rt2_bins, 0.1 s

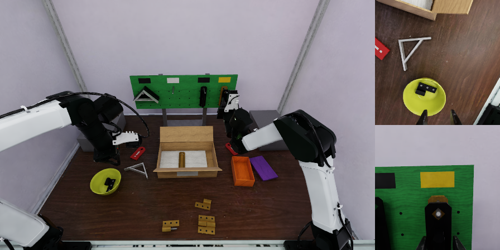R 535 -179 244, 97 3 26, 3 -100 -2, 28. L 228 243 189, 8 -17 -98, -95 -32 -2, 24. Camera -162 2 664, 77 0 -63, 0 -100 0

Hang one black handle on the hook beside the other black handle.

0 129 128 128 128 128 128 184 128 128 128 128 128 128 190
